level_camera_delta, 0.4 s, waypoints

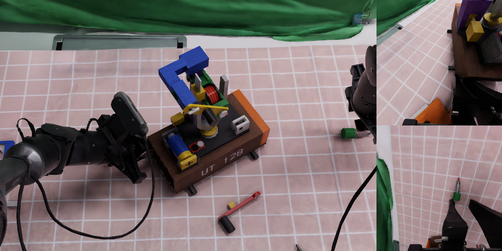R 320 789 465, 10 98 16, 17 14 -98, 39. L -78 826 423, 61 70 37, 52 0 -85, 7. Camera 861, 0 87 49, 100 0 0

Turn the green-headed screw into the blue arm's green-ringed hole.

R512509498497503499499 L500500500500501500493
